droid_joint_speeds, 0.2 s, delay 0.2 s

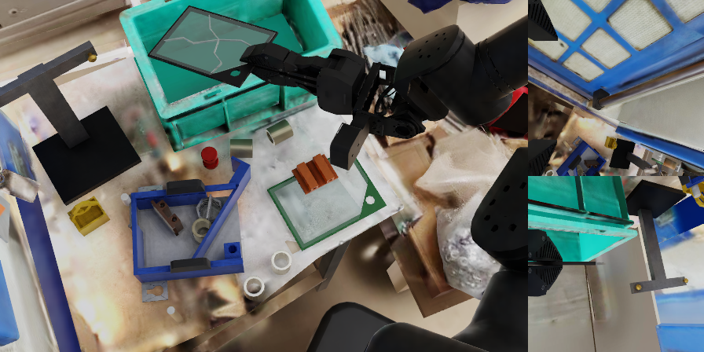R joints -37 -108 86 -132 -6 15 -42, 430 -417 198, 98 7 -19, 20 -16 97, 4. L joints 136 39 -171 -117 -164 69 47, 265 227 540, 56 -11 -82, -18 -98 1, 108. Camera 178 19 1032, 16 -31 -94, -88 -47 0

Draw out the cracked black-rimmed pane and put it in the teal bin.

[-0.14, -0.31, -0.62, -0.37, -0.86, 0.46, 0.79, 1.00, 0.00, 0.00, 0.00, 0.00, 0.00, 0.00, 0.00, 0.00]
